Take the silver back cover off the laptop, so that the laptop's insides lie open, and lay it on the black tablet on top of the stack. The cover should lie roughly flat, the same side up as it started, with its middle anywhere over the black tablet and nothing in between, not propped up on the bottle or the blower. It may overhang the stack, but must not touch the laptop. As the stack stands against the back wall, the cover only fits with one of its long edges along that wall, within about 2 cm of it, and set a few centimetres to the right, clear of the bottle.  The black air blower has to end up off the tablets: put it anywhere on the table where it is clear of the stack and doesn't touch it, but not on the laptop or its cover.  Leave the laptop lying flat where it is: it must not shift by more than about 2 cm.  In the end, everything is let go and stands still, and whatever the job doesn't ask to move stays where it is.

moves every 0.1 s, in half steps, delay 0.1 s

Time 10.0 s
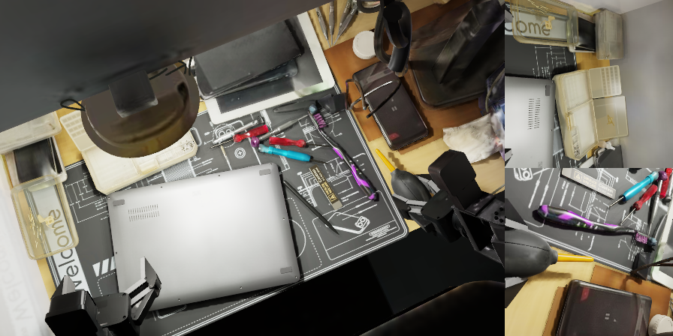C577 R566709285462582543575499566043e645606233 L445687255481557580597500523107e473627132

hold
hold
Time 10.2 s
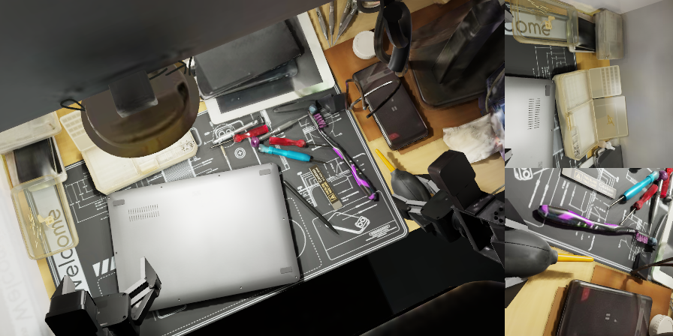C577 R566709285462582543575499566043e645606233 L445687255481557580597500523107e473627132

R500500500500500502523
R500500500500500502523
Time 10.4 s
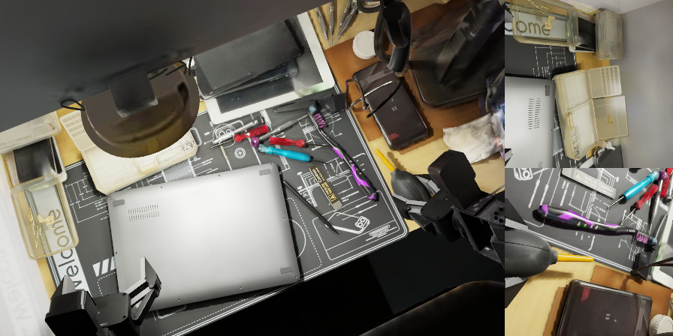C577 R566709285462582543575500566045e645606233 L445687255481557580597500523107e473627132

R504502501498500500518
R504502501498500500505
